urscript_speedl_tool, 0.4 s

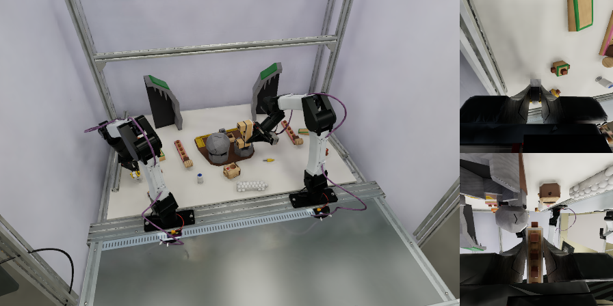R 72 850 988, -68 66 -31, 42 1 -91, 31. L -428 928 884, 14 95 29, 97 -19 15, 19. Camera 999, 0 69 73, 100 0 0

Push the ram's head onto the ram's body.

speedl(in_tool([0.000, 0.000, 0.000, 0.00, 0.00, 0.00]), a=5) # right
rq_move(255) # right
speedl(in_tool([0.047, 0.009, 0.025, -0.15, 0.65, 0.17]), a=5) # left
rq_move(255) # left
